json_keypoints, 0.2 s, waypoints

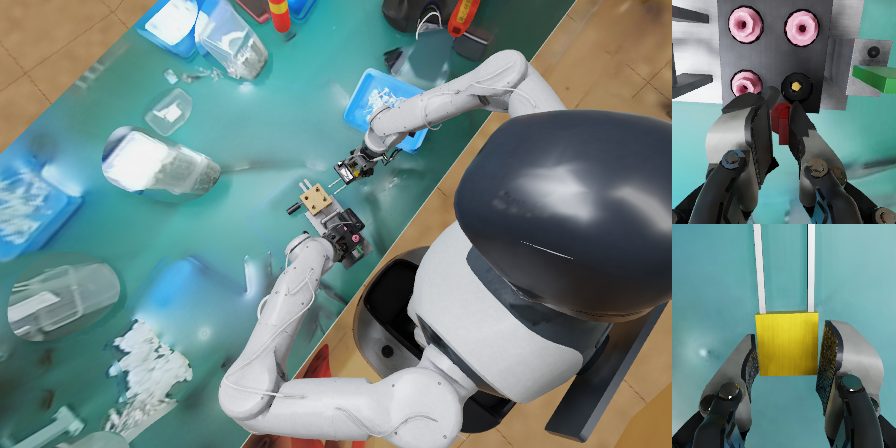R 424 -160 13, 11 41 -90, 97 -25 1, 39. L 302 68 98, -6 -40 -91, -99 17 -1, 5. Camera 215 203 1179, 12 -16 -98, -77 -63 1
{"right": {"points": [410.0, -209.0, 121.1, 394.9, -152.1, 12.4, 452.4, -167.2, 12.7]}, "left": {"points": [309.0, 115.7, 208.0, 289.1, 69.9, 98.2, 314.1, 65.6, 98.4]}}

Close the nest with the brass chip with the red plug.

{"right": {"points": [408.6, -209.2, 119.3, 399.2, -154.4, 10.5, 444.1, -166.2, 10.6]}, "left": {"points": [298.6, 106.3, 200.3, 279.9, 59.9, 90.8, 299.6, 56.4, 90.7]}}
